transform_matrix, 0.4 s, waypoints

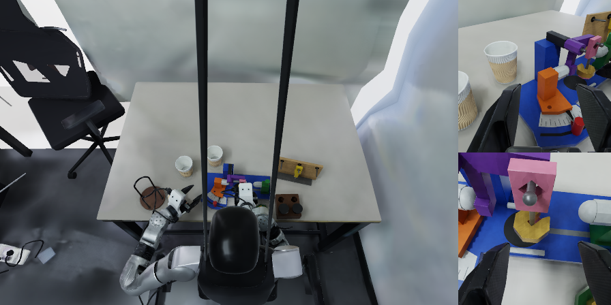R 282 -32 75, 79 1 -62, 6 -100 6, 53. L 262 150 140, 75 -64 -18, -65 -76 1, 47. Camera -117 3 1061, 51 3 -86, 3 -100 -2
right matrix: 0.615 0.063 0.786 0.282 0.085 -0.996 0.014 -0.032 0.784 0.058 -0.618 0.075; gripper: 0.053
left matrix: 0.141 -0.651 0.746 0.262 -0.107 -0.759 -0.643 0.150 0.984 0.011 -0.177 0.140; gripper: 0.047

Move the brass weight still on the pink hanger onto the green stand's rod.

right matrix: 0.640 0.000 0.768 0.290 0.017 -1.000 -0.014 -0.023 0.768 0.022 -0.640 0.081; gripper: 0.054
left matrix: 0.133 -0.630 0.765 0.269 -0.102 -0.776 -0.622 0.179 0.986 0.005 -0.168 0.151
